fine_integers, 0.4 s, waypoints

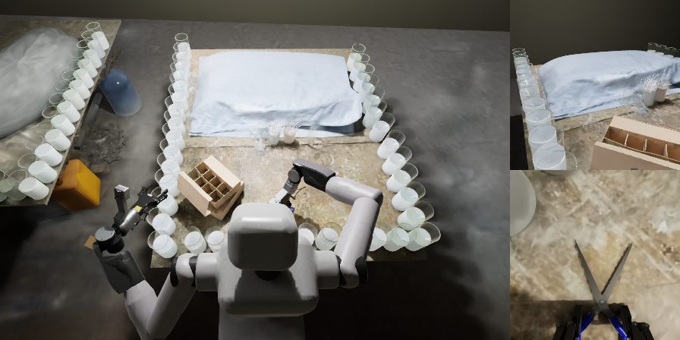R 379 -92 15, -24 24 -94, 70 71 0, 43. L 355 428 283, 88 -37 -31, -37 -93 5, 70. Camera -142 34 1265, 51 -1 -86, -1 -100 0
37933,-9248,1467,-10615,-26030,-1893,4315,35453,42792,28310,23116,-4078,16693,7040

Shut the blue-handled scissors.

37858,-9378,1182,-10612,-26038,-1883,0,35453,42792,28310,23116,-4078,16693,7040
